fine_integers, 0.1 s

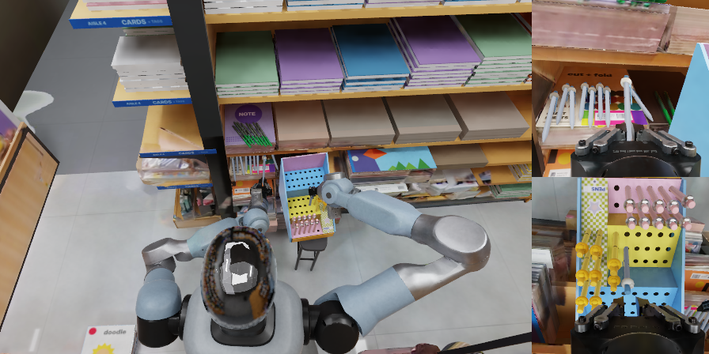R 528 -220 203, 54 12 -83, -21 98 0, 17. L 632 -16 114, 91 -5 -41, -2 -100 9, 9. Camera -141 -49 1286, 55 2 -83, 4 -100 0
52835,-21974,20287,-2735,25387,863,1701,63163,-1564,11373,25718,497,16588,897

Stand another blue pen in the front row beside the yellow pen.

52947,-19834,22743,-2063,26209,818,1685,58662,-2331,12435,24245,-217,18110,0
